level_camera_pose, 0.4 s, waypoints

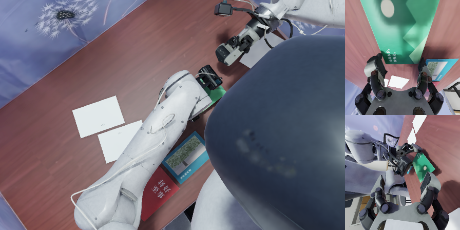R 137 917 316, -71 26 -65, -5 91 41, 102. L 36 1032 213, 1 100 10, 61 7 -79, 87. Camera 1064, 0 98 18, 100 0 0
R534729329429526435495591541102 L509758303501600510561507421087

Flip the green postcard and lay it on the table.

R534729329428526435496591541102 L510761304500600500567500426077
